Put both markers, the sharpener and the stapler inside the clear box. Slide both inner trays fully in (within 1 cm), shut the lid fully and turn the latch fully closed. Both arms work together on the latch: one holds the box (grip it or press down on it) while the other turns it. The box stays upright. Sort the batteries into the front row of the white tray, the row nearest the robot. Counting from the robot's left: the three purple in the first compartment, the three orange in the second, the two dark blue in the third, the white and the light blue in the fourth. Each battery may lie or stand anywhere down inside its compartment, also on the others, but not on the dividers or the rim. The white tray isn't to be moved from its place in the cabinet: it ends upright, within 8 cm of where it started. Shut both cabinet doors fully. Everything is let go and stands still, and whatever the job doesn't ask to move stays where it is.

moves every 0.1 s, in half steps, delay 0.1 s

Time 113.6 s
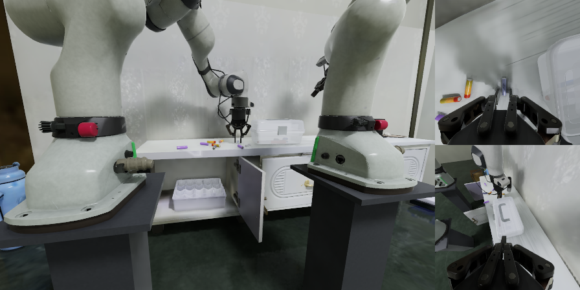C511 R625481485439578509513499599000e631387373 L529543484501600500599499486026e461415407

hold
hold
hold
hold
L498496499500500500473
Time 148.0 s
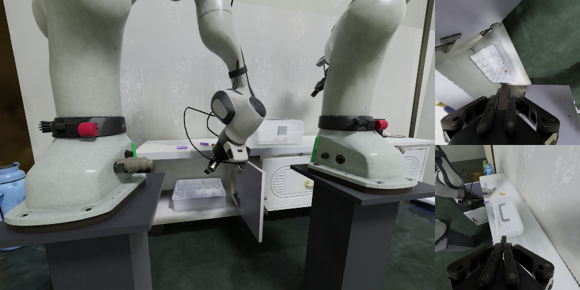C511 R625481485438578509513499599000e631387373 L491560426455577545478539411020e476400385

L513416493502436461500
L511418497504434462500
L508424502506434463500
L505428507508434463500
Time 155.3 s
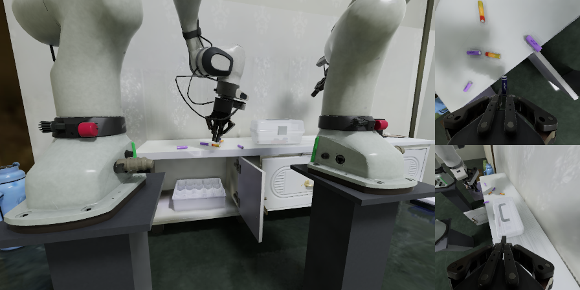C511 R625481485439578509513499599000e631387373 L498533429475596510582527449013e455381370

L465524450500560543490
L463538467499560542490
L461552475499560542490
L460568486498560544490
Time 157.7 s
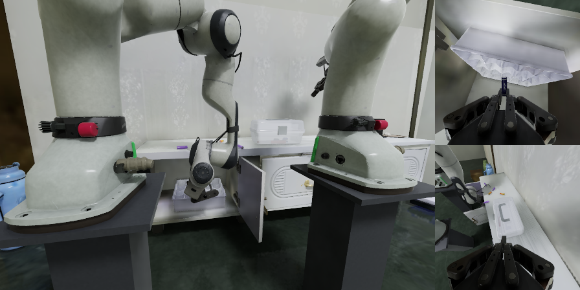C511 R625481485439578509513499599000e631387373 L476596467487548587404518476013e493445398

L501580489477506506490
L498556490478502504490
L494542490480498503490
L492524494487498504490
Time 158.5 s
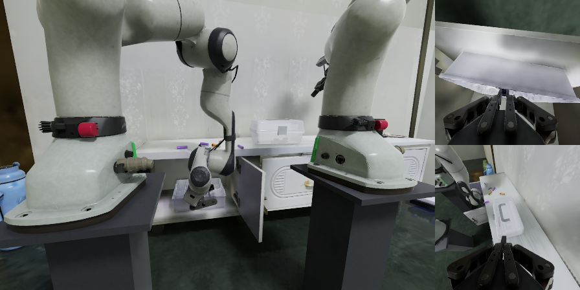C511 R625481485439578509513499599000e631387373 L478608466490558581404515477013e491452401

L493506492495500504490
L493506492
L494504495
L497500496
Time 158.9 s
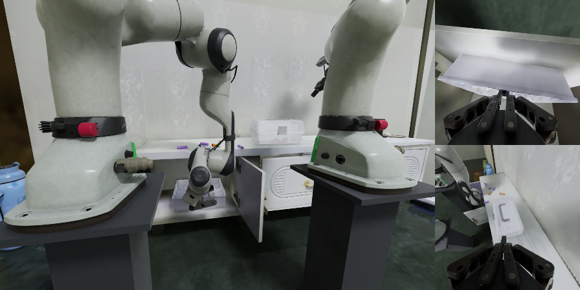C511 R625481485439578509513499599000e631387373 L477609465489559580403513477013e490452402

hold
hold
L504496500
L502496501
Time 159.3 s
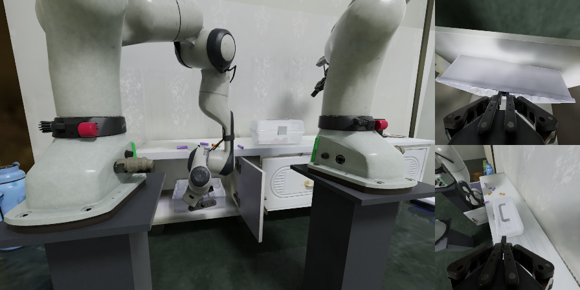C511 R625481485439578509513499599000e631387373 L476609465489559580404513477013e489452402

L502496501
L502496501
L502496501
L502496501
L502496501
L500496500500500500514
L500496500500500500508
L500496500500500500508
L500496500
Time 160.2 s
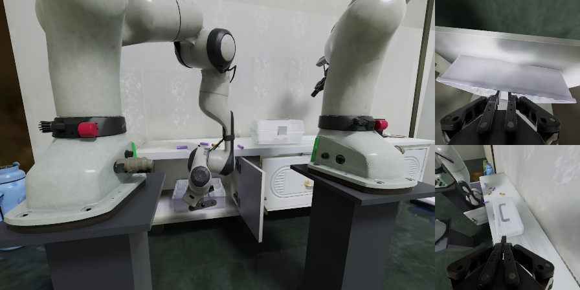C511 R625481485439578509513499599000e631387373 L477609465489559580404513477021e489452402

L504466484499496502500
L508436468497494501500
L521400430492484503500
L529374396488474505500
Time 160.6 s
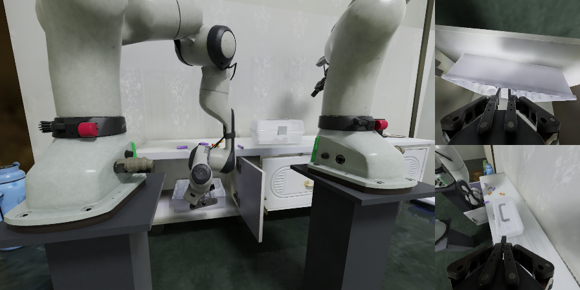C511 R625481485439578509513499599000e631387373 L478605463488560579404513475021e490445400

L541360368482466504500
L548356356480464503500
L544350363477462501500
L538348373473462500500
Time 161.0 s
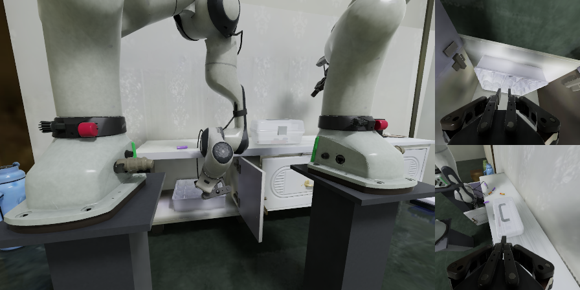C511 R625481485439578509513499599000e631387373 L488587444474568569410508458021e490425393

L533338398467464494500
L532330417463466490500
L528324442461470484500
L525322461460472482500
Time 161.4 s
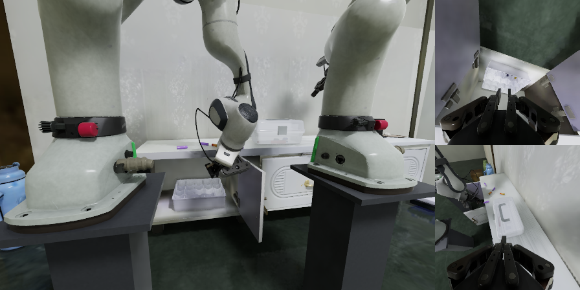C511 R625481485439578509513499599000e631387373 L498565430468581550418502443021e480402383

L518334478464474479500
L516350490466476478500
L506374514469476477500
L500392534468476475500
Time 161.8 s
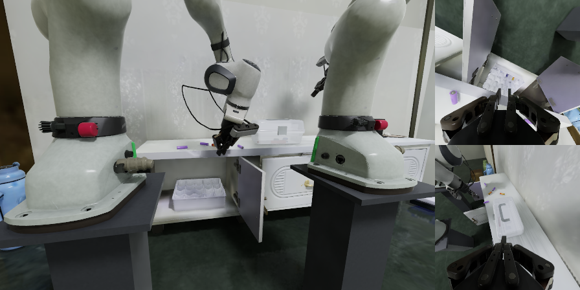C511 R625481485439578509513499599000e631387373 L504540430474592530425500434021e464386373

L486420567469478473500
L472442594470480471500
L463466616470482471500
L463484629472484472500
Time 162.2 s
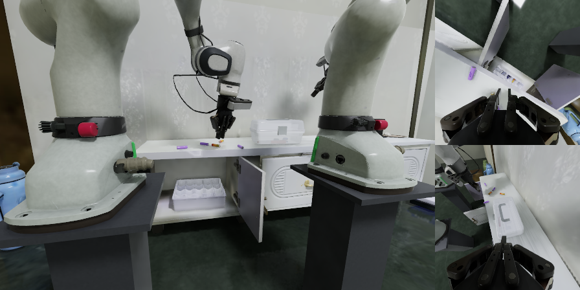C511 R625481485439578509513499599000e631387373 L500528443486598514431500428021e454381370

L472506616474486476500
L483526599475488478500
L497548566479490485500
L509560543481492488500
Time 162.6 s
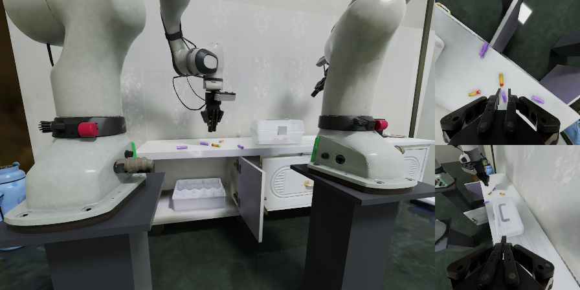C511 R625481485439578509513499599000e631387373 L492526460496600507434503425021e449383376

L519552519484494492500
L523538507488496494500
L523524503489496494500
L518514500491496495500
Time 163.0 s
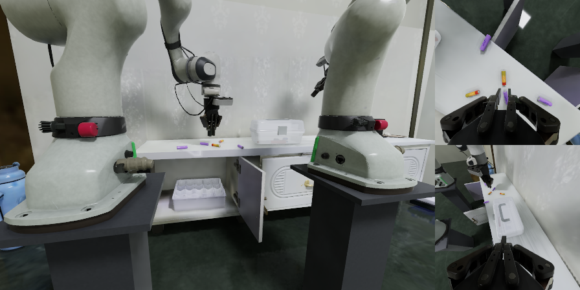C511 R625481485439578509513499599000e631387373 L493531462498600503435501424021e449386382

L515512501491494495500
L512512499491494495500
L509514500492496498500
L504512500494498499500
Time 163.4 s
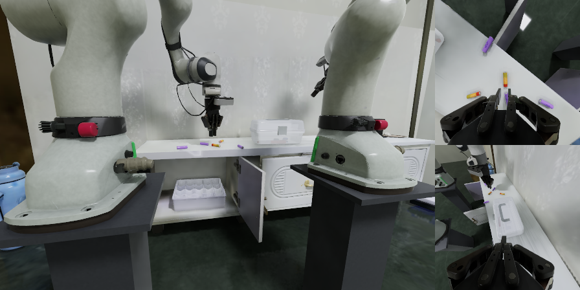C511 R625481485439578509513499599000e631387373 L494531462500600501436501423021e449387384

L504508500
L503504499
hold
L498496499
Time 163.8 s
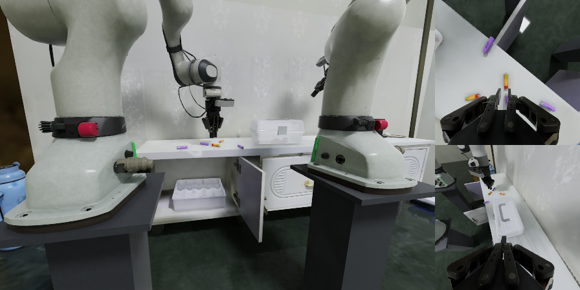C511 R625481485439578509513499599000e631387373 L495533462500600499436499423021e449388385

L498496499
L496496498
L496496498
L496496498
L497496496
L497496496
L499496497
L496518498500500500509
L495542497500498500509
L495554497500498500508
L496564500
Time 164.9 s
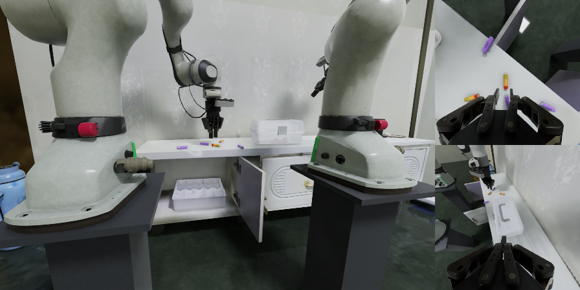C511 R625481485439578509513499599000e631387373 L495534462500600498436498423030e450389387

L498562504
L499554506
L499538511
L498526512505500503500
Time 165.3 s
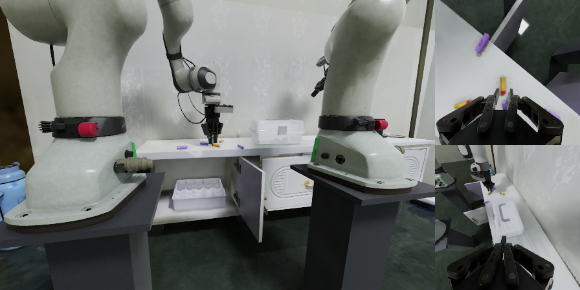C511 R625481485439578509513499599000e631387373 L495541460501600497437498422030e450392390

L500516513507500504500
L499514515507500504500
L499512515507500504500
L500512513507500504500
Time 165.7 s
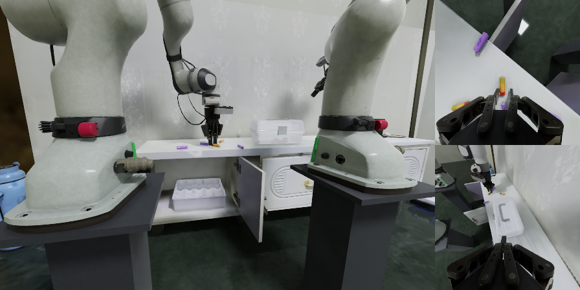C511 R625481485439578509513499599000e631387373 L494542461501600497437498422030e450392391

L502512510
L503512506
L504508505
L503504504
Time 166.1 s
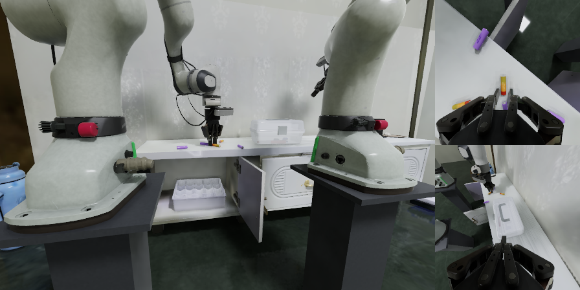C511 R625481485439578509513499599000e631387373 L494543462499600499437499422030e451393391

hold
hold
hold
hold
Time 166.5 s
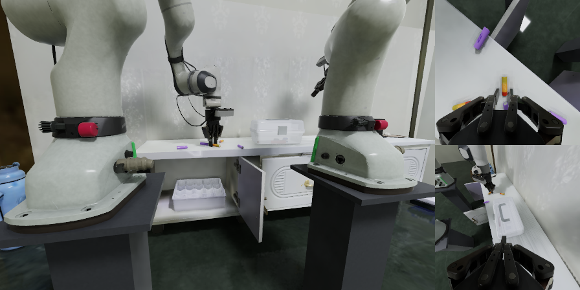C511 R625481485439578509513499599000e631387373 L495543462499600500437499422030e451393392

hold
hold
L498498499500500500470
L498498499500500500470
L498498499500500500471
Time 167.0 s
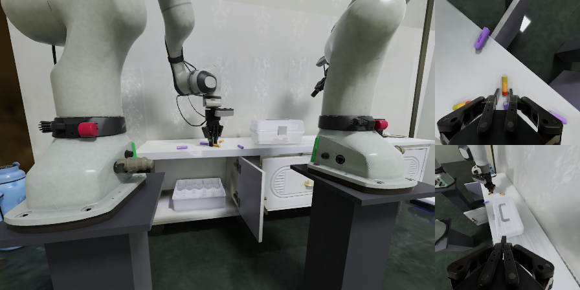C511 R625481485439578509513499599000e631387373 L495543462499600500437499422013e451393391

L498498499500500500487
L498462490501502503487
L500428482502502505487
L504406439512508520490
L505396395521514533490
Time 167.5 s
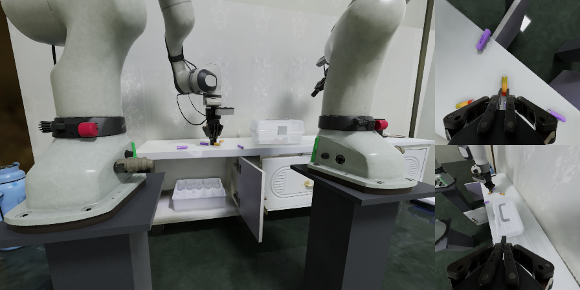C511 R625481485439578509513499599000e631387373 L495539463497600502436500423013e452391387

L505420356530516542490
L499450337533518544490
L488484345537520542490
L477510362536522539490
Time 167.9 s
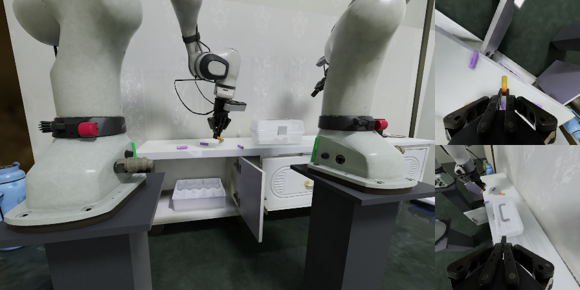C511 R625481485439578509513499599000e631387373 L499531443476595521429497430013e456384374

L466544392536524534490
L459570418535524532490
L452608446534522529490
L448644462533520528490
